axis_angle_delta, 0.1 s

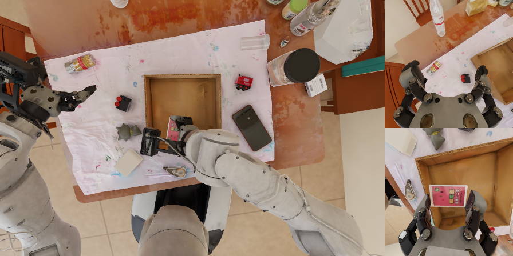R 347 79 108, -1 44 -90, 100 3 1, 87. L 459 353 213, 79 -19 -58, -25 -97 -3, 120. Camera 444 44 706, -13 -2 -99, 18 -98 0

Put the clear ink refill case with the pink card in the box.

right position: -0.1 2.2 0.0; rotation: -0.05 0.00 1.00 3.7; gripper: 4.6
